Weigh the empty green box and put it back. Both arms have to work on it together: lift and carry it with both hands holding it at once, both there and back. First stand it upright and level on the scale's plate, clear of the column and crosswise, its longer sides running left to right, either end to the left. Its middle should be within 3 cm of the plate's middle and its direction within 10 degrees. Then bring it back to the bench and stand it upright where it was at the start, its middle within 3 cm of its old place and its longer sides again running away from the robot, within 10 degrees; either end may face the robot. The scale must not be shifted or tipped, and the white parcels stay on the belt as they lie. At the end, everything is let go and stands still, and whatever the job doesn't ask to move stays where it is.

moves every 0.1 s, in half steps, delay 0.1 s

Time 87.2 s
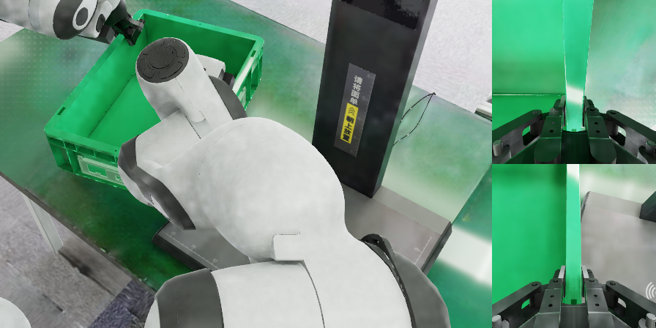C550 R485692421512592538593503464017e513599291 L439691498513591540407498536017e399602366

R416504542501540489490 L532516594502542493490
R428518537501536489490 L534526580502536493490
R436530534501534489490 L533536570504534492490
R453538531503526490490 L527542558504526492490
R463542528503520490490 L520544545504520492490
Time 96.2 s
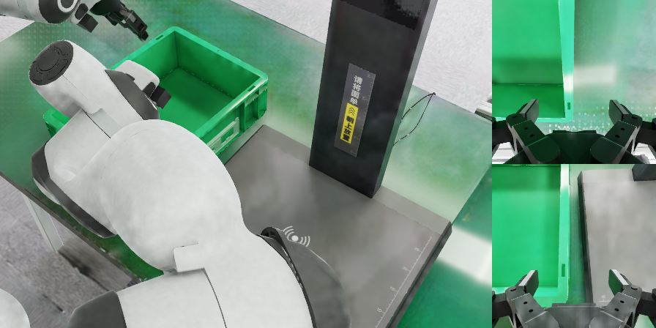C550 R465694417526591532578500437085e498604293 L439695508528590533422501563085e385626375

hold
hold
hold
hold
hold
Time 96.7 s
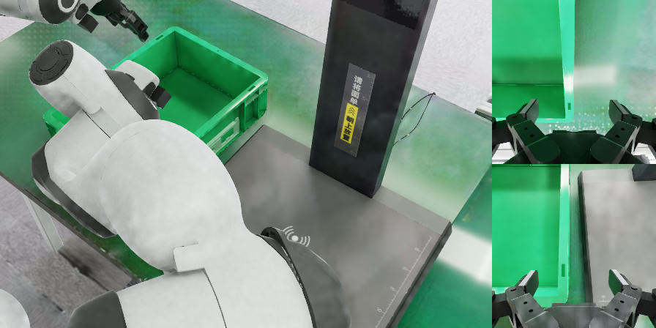C550 R465694417526591532578500437085e498604293 L439695508528590533423501563085e385626375

hold
hold
hold
hold
hold
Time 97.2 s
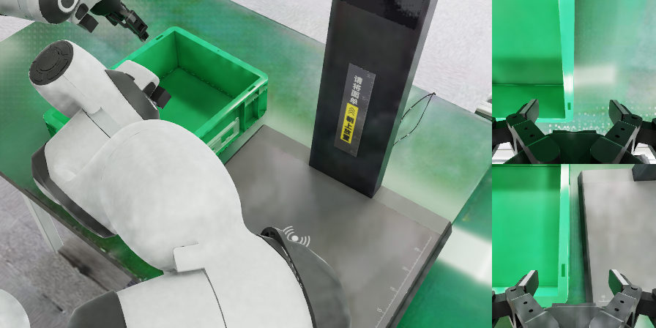C550 R465694417526591532578500437085e498604293 L439695508528590533423501563085e385626375

done
